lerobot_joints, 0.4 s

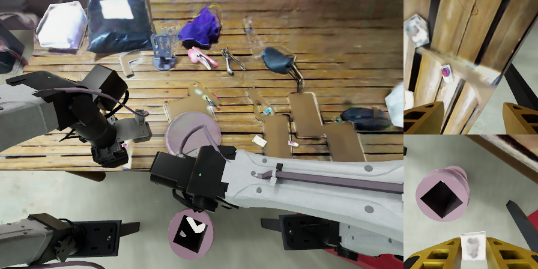R joints 71 103 65 -52 0 44, 97 -14 519, -1 2 -100, 47 -88 -2, 18. L joints -25 86 53 -59 0 44, 213 212 543, -2 2 -100, -93 -37 1, 50. Camera 49 1 1037, 37 -2 -93, -3 -100 1
{"right_j1.pos": 71.4, "right_j2.pos": 102.7, "right_j3.pos": 65.1, "right_j4.pos": -51.9, "right_j5.pos": -0.1, "right_j6.pos": 43.6, "right_grip.pos": 19, "left_j1.pos": -25.2, "left_j2.pos": 86.1, "left_j3.pos": 53.2, "left_j4.pos": -58.7, "left_j5.pos": 0.2, "left_j6.pos": 43.6, "left_grip.pos": 53}

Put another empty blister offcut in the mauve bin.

{"right_j1.pos": 79.3, "right_j2.pos": 111.0, "right_j3.pos": 59.8, "right_j4.pos": -39.8, "right_j5.pos": 0.2, "right_j6.pos": 46.7, "right_grip.pos": 16, "left_j1.pos": -15.7, "left_j2.pos": 90.5, "left_j3.pos": 57.3, "left_j4.pos": -58.0, "left_j5.pos": 0.2, "left_j6.pos": 59.6, "left_grip.pos": 48}
